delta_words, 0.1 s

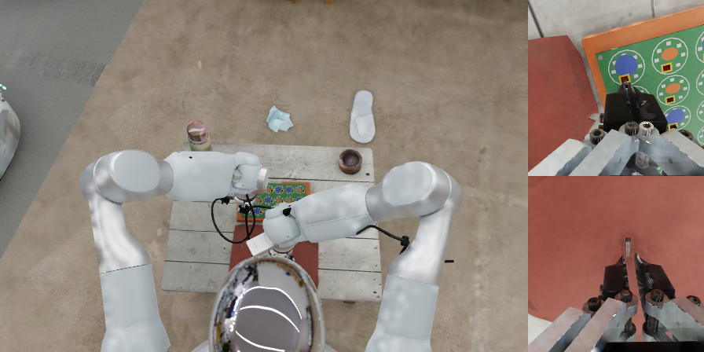R 40 1270 381, 0 100 0, -46 0 89, 8. L -51 1250 536, 2 100 8, 28 -9 96, 3. Camera 1602, -1 89 46, 100 1 0

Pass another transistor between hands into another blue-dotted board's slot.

R down 5 near 1 tipaway 0 L down 6 close 3
